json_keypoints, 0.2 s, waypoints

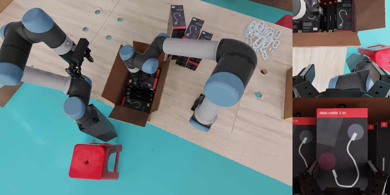R 170 8 138, -9 -23 -97, -94 34 1, 69. L 104 255 436, -8 -25 -97, -94 34 -1, 85. Camera -308 15 1122, 35 -2 -94, -8 -100 -1
{"right": {"points": [181.0, 36.2, 253.9, 211.9, -6.7, 137.4, 128.4, 23.2, 138.0]}, "left": {"points": [114.0, 284.1, 552.1, 54.6, 272.7, 435.9, 153.1, 236.6, 436.5]}}

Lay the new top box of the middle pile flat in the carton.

{"right": {"points": [182.9, 37.8, 226.0, 207.6, -2.6, 109.5, 137.0, 22.7, 109.9]}, "left": {"points": [114.1, 283.0, 552.7, 54.1, 271.5, 436.9, 152.8, 235.8, 436.8]}}
